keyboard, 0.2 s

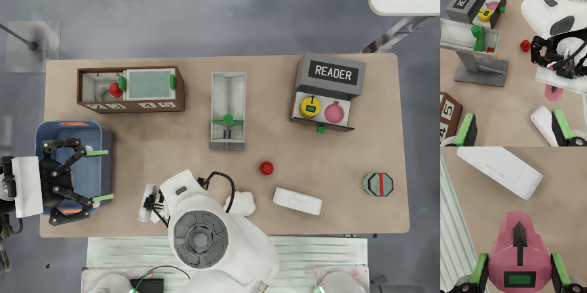R -71 665 -97, -13 99 -3, 22 6 97, 60. L -222 491 -14, 76 64 13, 18 0 -98, 74. Camera 845, -1 100 8, 100 1 0

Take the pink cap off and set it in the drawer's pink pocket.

R> r43 w25 k3 e10 j6 x40
